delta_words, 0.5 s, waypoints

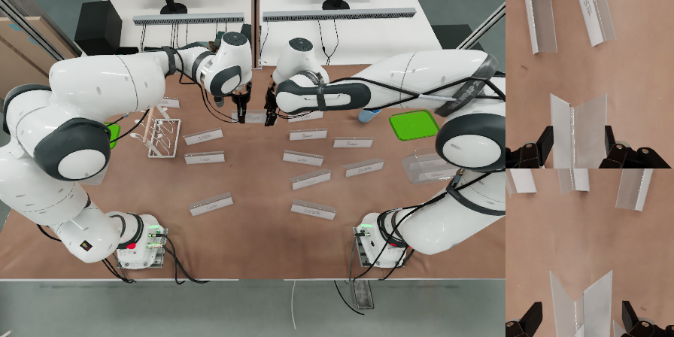R 53 736 521, -21 98 0, -1 0 -100, 88. L -51 728 522, 0 100 -1, 1 1 100, 60. Camera 936, -1 94 35, 100 1 0

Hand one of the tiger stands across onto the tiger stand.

R close 39 L left 2 near 1 tipaway 0 close 41
